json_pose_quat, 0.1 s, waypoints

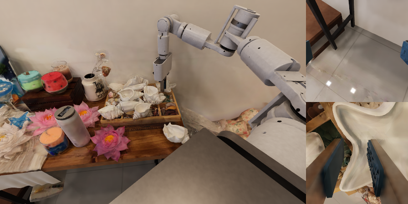R 497 -462 63, -6 -2 -100, 46 -89 -1, 23. L 515 406 -263, 74 0 -67, 0 -100 0, 94. Base. Head -38 42. Camera 44 -35 510, 59 -46 -67, -61 -79 0
{"right": {"position": [0.497, -0.462, 0.063], "rotation": [0.002, 0.971, 0.237, -0.029], "gripper": 0.023}, "left": {"position": [0.515, 0.406, -0.263], "rotation": [0.000, -0.915, 0.003, -0.404], "gripper": 0.094}, "base": [0.000, 0.000, 0.000], "head": [-0.663, 0.732]}

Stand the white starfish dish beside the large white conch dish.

{"right": {"rotation": [0.003, 0.971, 0.236, -0.028], "gripper": 0.024}, "head": [-0.662, 0.732]}
